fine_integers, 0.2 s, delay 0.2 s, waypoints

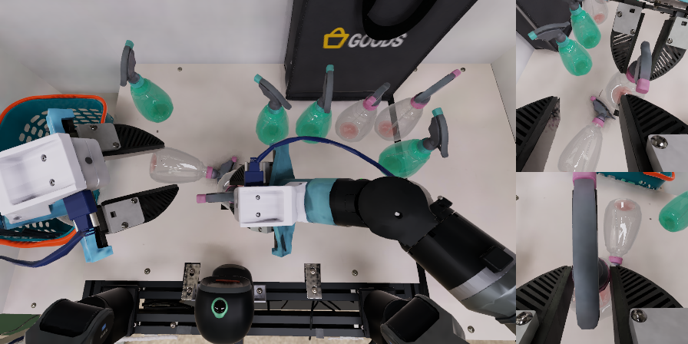R 216 12 180, 16 73 -67, 96 3 27, 30. L 232 111 278, 38 -64 -67, -93 -30 -24, 50. Camera 140 -26 583, 28 1 -96, 1 -100 -1
21591,1241,17969,-16707,-19388,-10114,3031,23211,11070,27828,20481,-16637,10958,4969

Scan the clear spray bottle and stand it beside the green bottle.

22192,-447,17879,-16810,-19423,-10159,43,28210,13980,27296,21652,-15447,11231,4976
